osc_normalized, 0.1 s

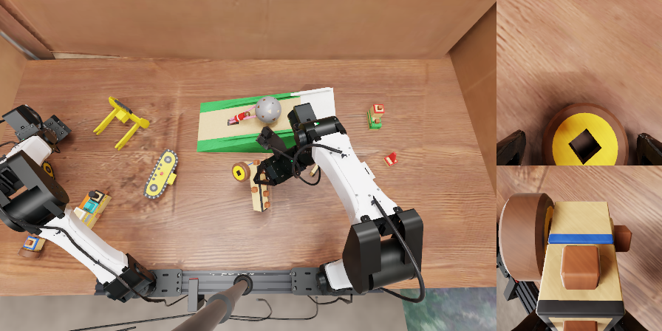R 258 -70 149, -16 63 -76, 50 -61 -61, 31. L 458 620 20, 49 50 -72, 71 -70 0, 71. Camera 53 -33 850, 33 0 -95, -1 -100 0

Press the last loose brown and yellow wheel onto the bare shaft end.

[0.000, 0.000, 0.000, 0.000, 0.000, 0.000, 1.00, 0.003, 0.001, 0.000, -0.007, 0.004, -0.003, -0.62]
